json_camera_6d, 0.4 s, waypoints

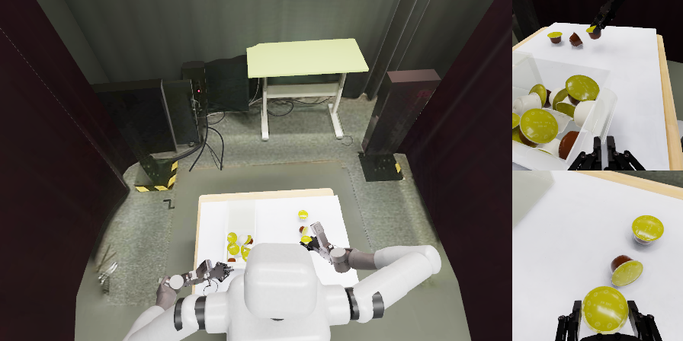R 255 354 1368, -38 -6 92, 88 -35 33, 55. L -117 468 1294, 90 -7 44, 32 78 -54, 7. Camera 1405, -2 -57 -82
{"right": {"position": [0.255, 0.354, 1.368], "rotation": [-0.304, -0.934, -0.187, 0.876, -0.351, 0.331], "gripper": 0.055}, "left": {"position": [-0.117, 0.468, 1.294], "rotation": [0.303, -0.627, -0.718, 0.321, 0.776, -0.543], "gripper": 0.007}}

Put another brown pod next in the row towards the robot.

{"right": {"position": [0.264, 0.378, 1.393], "rotation": [-0.304, -0.936, -0.178, 0.875, -0.348, 0.336], "gripper": 0.070}, "left": {"position": [-0.117, 0.468, 1.294], "rotation": [0.302, -0.628, -0.717, 0.322, 0.775, -0.543], "gripper": 0.000}}
